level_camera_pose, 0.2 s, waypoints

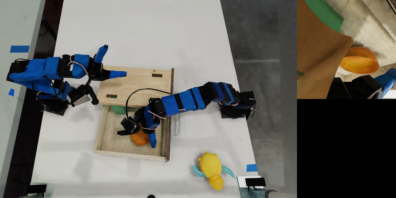R -42 598 141, -46 88 -13, 55 18 -81, 87. L -76 425 266, 99 15 0, -15 99 -6, 99. Camera 635, -1 92 39, 100 1 0
R489650285454588487555518419087 L481606317599515500485599494099

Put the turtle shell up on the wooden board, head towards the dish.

R490638285446583485554521418089 L481606317599515500485599494100
